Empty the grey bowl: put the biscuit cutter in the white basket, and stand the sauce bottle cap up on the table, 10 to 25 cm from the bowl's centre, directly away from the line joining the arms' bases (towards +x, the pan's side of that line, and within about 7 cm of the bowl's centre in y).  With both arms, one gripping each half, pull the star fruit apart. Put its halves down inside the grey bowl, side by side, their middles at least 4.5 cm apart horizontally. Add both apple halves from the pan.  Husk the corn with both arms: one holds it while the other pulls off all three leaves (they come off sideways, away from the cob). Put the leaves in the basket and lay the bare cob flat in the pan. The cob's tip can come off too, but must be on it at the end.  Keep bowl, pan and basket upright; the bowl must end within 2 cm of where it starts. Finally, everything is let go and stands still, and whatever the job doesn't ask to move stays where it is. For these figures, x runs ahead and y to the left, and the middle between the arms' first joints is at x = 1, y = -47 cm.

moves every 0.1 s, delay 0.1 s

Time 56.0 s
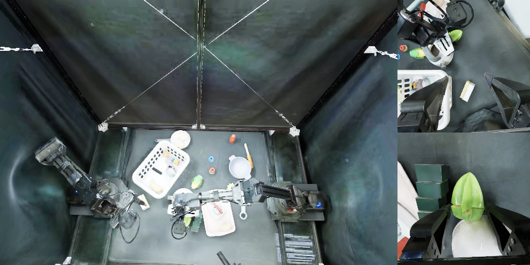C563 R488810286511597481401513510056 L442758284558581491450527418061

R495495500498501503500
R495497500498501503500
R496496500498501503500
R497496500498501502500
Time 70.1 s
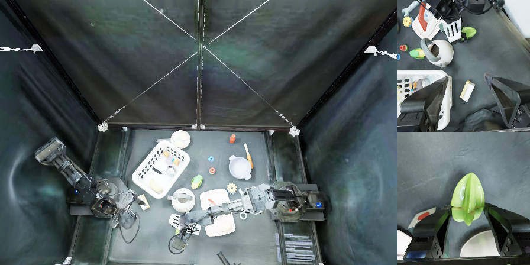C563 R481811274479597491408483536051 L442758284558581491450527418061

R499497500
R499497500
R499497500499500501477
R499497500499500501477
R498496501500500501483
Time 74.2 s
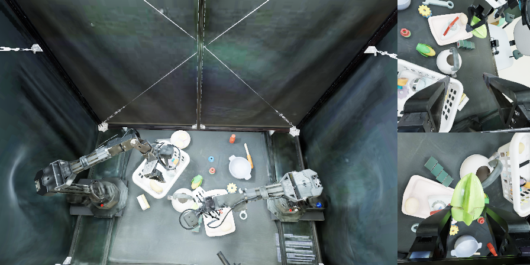C563 R504764295471595511443474578045 L470739320553575459484462409056

R527500533502515500490 L526482515487493497500
R527500532502514500490 L526483514487493498500
R529502532503514499490 L527485514486493499500
R530502531503515499490 L528486513486493499500
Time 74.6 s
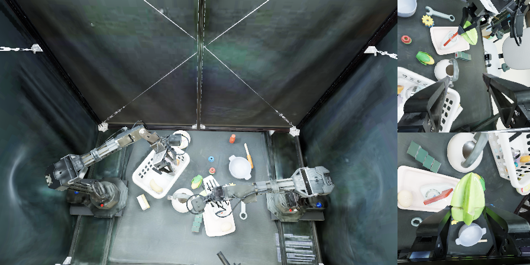C563 R512761305471594517456471585045 L478736325556569454491450414056

R529503529502514499490 L526487512487494499500
R530504528502514500490 L528487514486493500500
R531505528502515500490 L532488517483492500500
R522507520502511499490 L523489513488495499500
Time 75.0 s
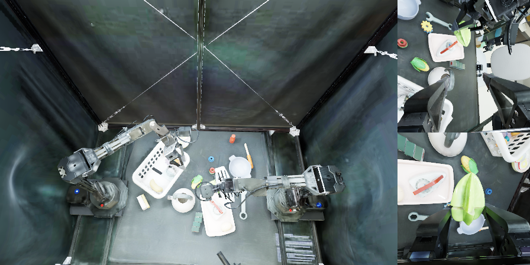C563 R522758315472593524473469591045 L488735330559562448501436423056

R519509517502509498490 L524491514488495499500
R520510516502508498490 L527492516486494500500
R515510513502507497490 L522493513488495499500
R508510508501504497490 L523498508489495498500
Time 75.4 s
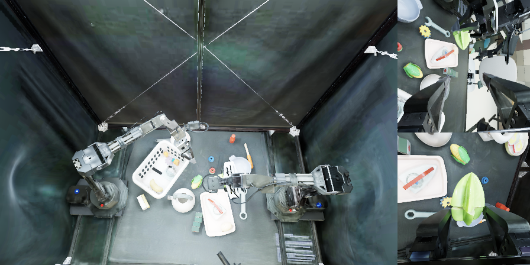C563 R531757322473592529486467593045 L499736336561555442510423438056

R502512502501501496490 L528502504489495498500
R501511501500501497490 L527503502490496498500
R500511501500501497490 L526506493494498498500
R500512501500500496490 L524507485497500497500
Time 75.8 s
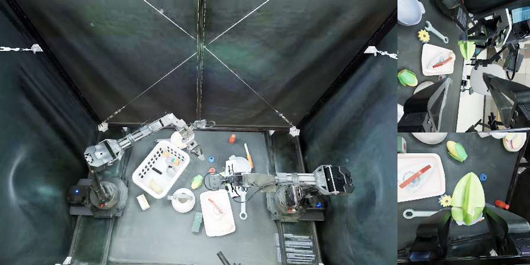C563 R532757324474592530488466593045 L508741340564549440516416449056

R500512501501500496490 L520504482498501497500
R500512501501500497490 L515502482499501496500
R500512500501500496490 L512500485500501496500
R500511500500500497490 L509501486501501496500
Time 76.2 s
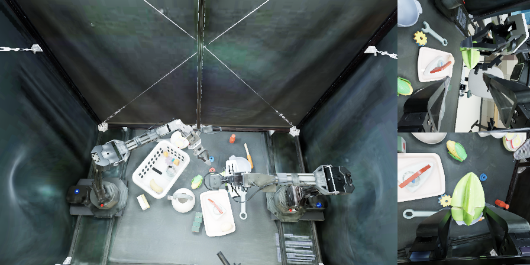C563 R532757324474592530488466593045 L515747335564547439516414451056

R500511500500500497490 L507500487501501497500
R500511500500500496490 L504497489500501497500
R499511500500500496490 L503495490
R500512500500500496490 L502495491500501497500
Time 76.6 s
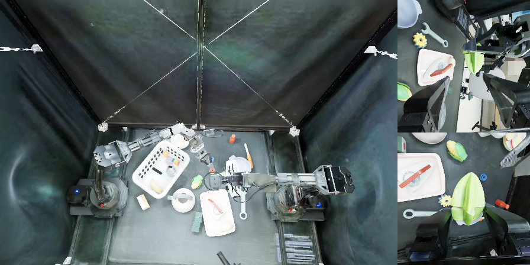C563 R532757324474592530488466593045 L517750333564547439516414451056

R499511500501500497490 L503496490501501497500
R499511501501500497490 L502497490
R499511501501500497490 L503496490500501497500
R499511500500500497490 L501494491
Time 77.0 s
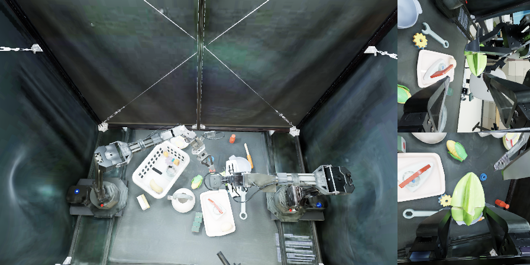C563 R532757324474592530488466593045 L519752332564547440516415451056

R499511500500500497490 L500492493500501497500
R499511500500500496490 L499490493500502497500
R499511500500500496490 L499489494501502497500
R499511501501500497490 L499489494500501497500
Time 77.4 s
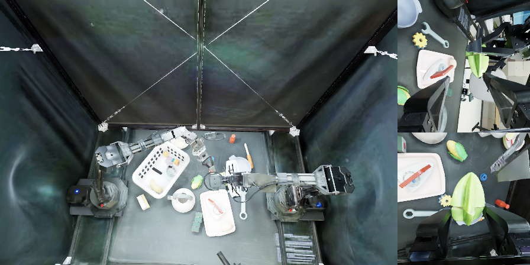C563 R532757324474592530488466593045 L519753331564547440517414451056

R499511501501500497490 L499488494500501497500
R498511500501500497490 L499488495500501497500
R499511500500500496490 L499488494500501497500
R499511500500500496490 L499488495501501497500
R499511500500500497490 L499488494500501497500
R498511500501500497490 L498488494500501497500
R498511501501500497490 L499488495500501497500
R499511501500500497490 L499488495500501497500
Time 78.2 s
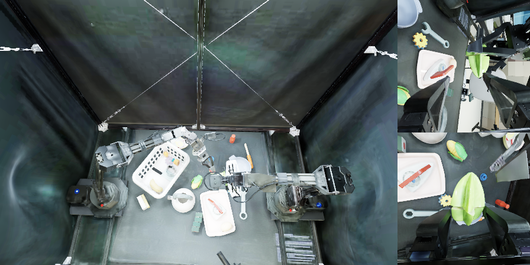C563 R532757324474592530488466593045 L519754331564547440517414451056

R499511500500500497490 L499488495500502497500
R499511500500500496490 L499488495500501497500
R499511501501500496490 L499487495501501496500
R499511501501500496490 L499486495501501496500
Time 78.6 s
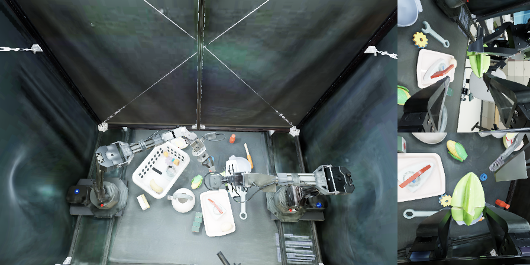C563 R532757324474592530488467593045 L519754331564547440517414451056

R499511500501500497490 L498486494501501496500
R498511500500500497490 L498486494500502497500
R498511500500500497490 L498486494500502497500
R499511500500500497490 L499485494500501496500
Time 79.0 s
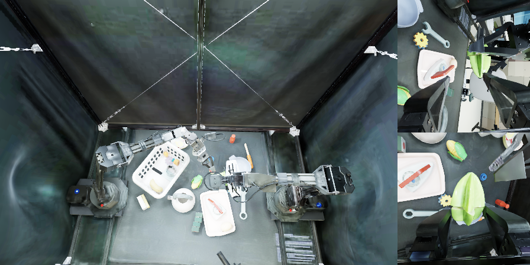C563 R532757324474592530488466593045 L519754331564547440517414451056

R499511500500500497490 L500485495501501496500
R499511501501500497490 L499485495501501496500
R499511501501500496490 L499485495501501496500
R499511500500500496490 L499485495501501496500
R499511500500500496490 L498486495501502497500
R499511500500500497490 L498486495501502497500
R498511501501500497490 L499486495500501497500
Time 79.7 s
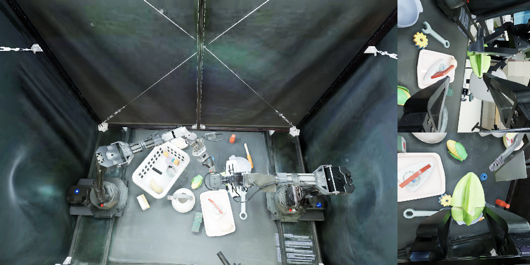C563 R532757324474592530488467594045 L519754331564547440517415451056

R498511501501500497490 L499485495500501496500
R499511501501500497490 L500485495501501496500
R499511500500500497490 L499485495501501496500
R499511500500500496490 L499485495501501496500
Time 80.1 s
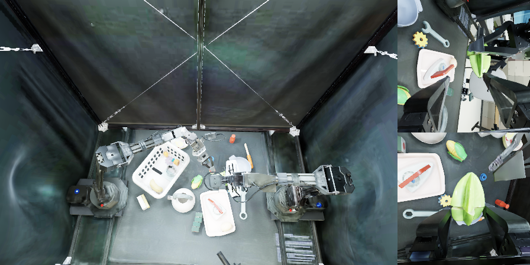C563 R532757324474592530488466593045 L519754331564547440517414451056

R499511500500500496490 L503477491500501497500
R499511500500500497490 L506470487499501498500
R499510500501500497490 L510467483498501498500
R498511501501500497490 L511468482
R499511500500500497490 L509477484
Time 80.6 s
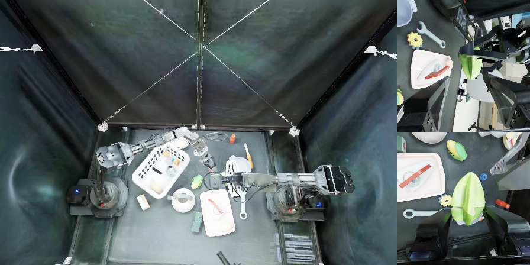C563 R532757324474592530488466593045 L522750328564547439519414453056

R499511500500500497490 L506483487500501497500
R499511500500500496490 L505487491500501497500
R499511501501500496490 L503487493500501497500
R499511501501500497490 L501486495501501496500
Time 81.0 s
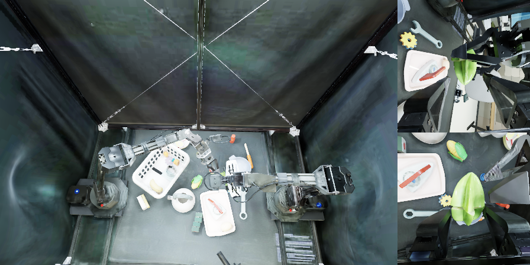C563 R532757324474592530488466593045 L524749325563547438519413454056

R498511500500500497490 L500484495501501496500
R498511500500500497490 L500484495501501496500
R499511500500500497490 L499484496501501496500
R499511501501500496490 L499484496501501496500
R499511501501500496490 L500484495501501496500
R499511501501500497490 L499484496501501496500
R498511500500500497490 L499484495501501496500
R498511500500500497490 L499484495501501496500
R499511500500500497490 L499484495501501496500
R499511500500500497490 L499484495501501497500
R499511501501500497490 L499484495501501497500
R499511501501500496490 L499485496500501497500
R499511500500500496490 L499485496500501497500
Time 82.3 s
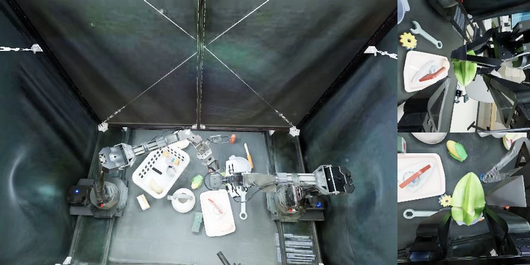C563 R532757324474592530488466593045 L524749325563547439519414453056

R499511500500500496490 L499485496500501497500
R498511500500500497490 L499485497500501496500
R498511501501500497490 L499486497500500497500
R498511501501500497490 L499486497500500497500
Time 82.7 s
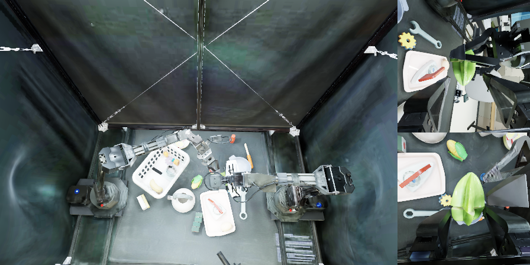C563 R532757324474592530488467594045 L524748325563547438519413453056

R499511501501500497490 L499487497501500497500
R499511500500500497490 L499487497501501497500
R499511500500500496490 L498487496501501497500
R499511500500500496490 L498486497500501497500
R499511500500500497490 L498487497500501497500
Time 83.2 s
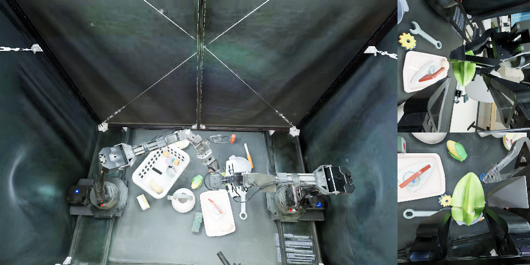C563 R532757324474592530488466593045 L525748325563547438519414453056

R498511501501500497490 L498487497500501497500
R498511501501500497490 L498486497501501497500
R499511501501500497490 L498487497501500497500
R499511500500500496490 L499488497
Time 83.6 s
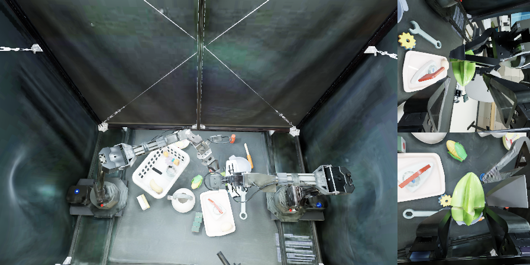C563 R532757324474592530488466593045 L524748325563547438519413454056

R499511500500500496490 L499487497500501497500
R499511500500500497490 L498487496500501497500
R499510500501500497490 L498487496501501497500
R498511501501500497490 L499487497501501497500
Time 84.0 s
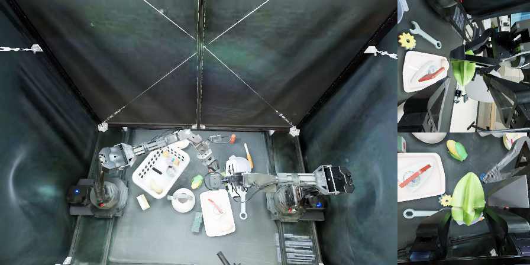C563 R532757324474592530488466593045 L524748325563547438519413454056

R499511500500500497490 L498487497501501497500
R499511500500500497490 L498487497500501497500
R499511500500500497490 L498488497
R499511501501500496490 L498487497
R499511501501500496490 L498487497501500497500
R499511500500500497490 L499487496501500497500
R498511500500500497490 L499487497501500497500
R498511500500500497490 L498487496500501497500
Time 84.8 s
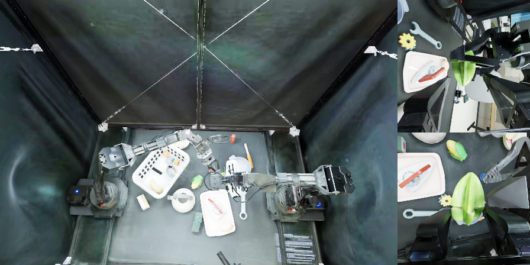C563 R532757324474592530488466593045 L525748325564547439519413453056

R499511501501500497490 L497487497
R499511501501500497490 L501493492501501498500
R499511500500500497490 L504498489502501498500
R499511500500500496490 L505499488502502498500
R499511500500500496490 L505501489
R499511501501500497490 L505502491
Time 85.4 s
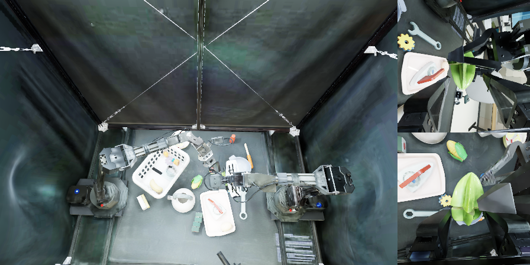C563 R532757324474592530488467594045 L526750322563547439518414453056

R499510500501500497490 L505498492
R498511501501500497490 L504496494
R499511500500500497490 L504495494
R499511500500500497490 L504495493
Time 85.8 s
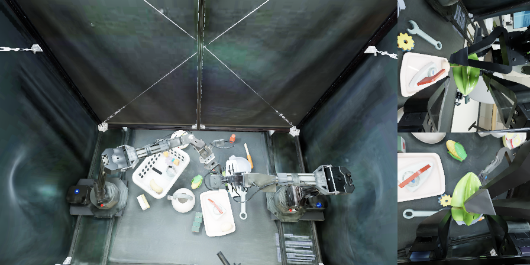C563 R532757324474592530488466593045 L528752321563548439519414452056

R499511500500500497490 L505495493
R499511500500500496490 L504494494
R499511500500500496490 L502491495
R499511501501500497490 L501490497
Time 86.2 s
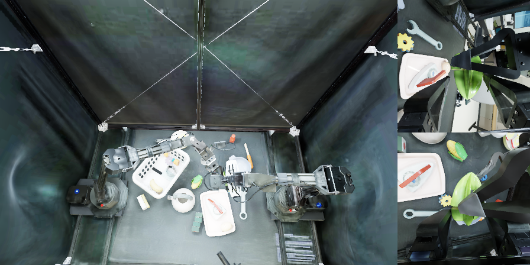C563 R532757324474592530488467594045 L529754320563548439519414452056

R498511501501500497490 L501490498
R498511501501500497490 L500489498
R499511500500500497490 L500490497
R499511500500500497490 L500490497
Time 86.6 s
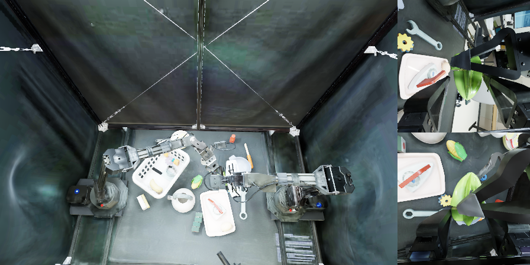C563 R532757324474592530488466593045 L529754319563548439519414452056

R499511500500500496490 L500490497
R499511500500500496490 L500490497
R499511501501500497490 L500490497
R499510500501500497490 L500491498
R498511501501500497490 L500492499
R499511500500500497490 L500492499
R499511500500500497490 L499493500
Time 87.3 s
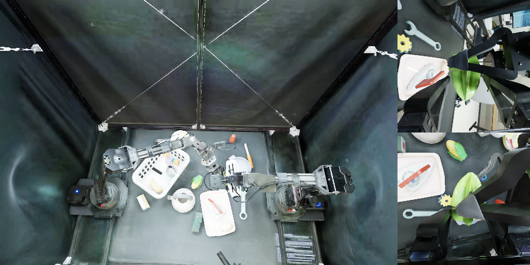C563 R532757324474592530488466593045 L529753319563547438518414452056

R499511500500500497490 L499494500
R499511500500500496490 L499494500
R499511500500500496490 L499494500
R499511501501500497490 L499494500
R498511501501500497490 L499494500
R498511501501500497490 L499495500
R499511500500500496490 L499496500
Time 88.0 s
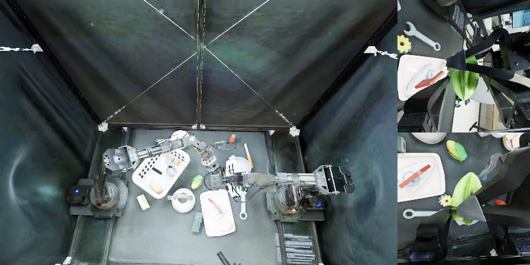C563 R532757324474592530488466593045 L529752319563547438517414452056

R499511500500500496490
R499511500500500497490
R498511501501500497490
R498511501501500497490
R499511500500500497490
R499511500500500497490
R499511500500500496490 L500502501
R499511501501500496490 L500504501
R499511501501500497490 L500505501
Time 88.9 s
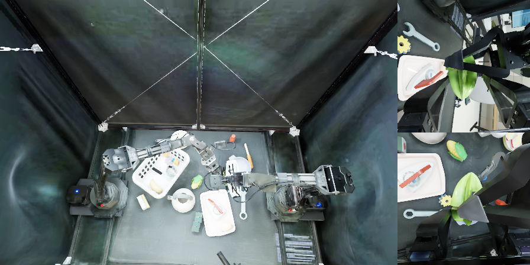C563 R532757324474592530488467594045 L529751319563547438516414452056

R498511501501500497490 L500506501
R499512500500500496490 L500505501
R499512500500500496490 L500505501
R499511500500500497490 L500506501499499501470
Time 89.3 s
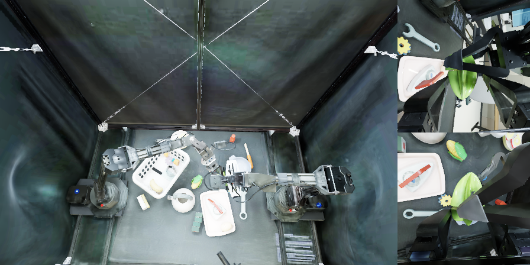C563 R532757324474592530488466593045 L529751319563547438515414451056

R499512500500500496490 L500506501499499501470
R498513501501500496490 L501503500499499501481
R499514501501500496490 L501503499499500501487
R498513501501500496490 L501503499499500501487
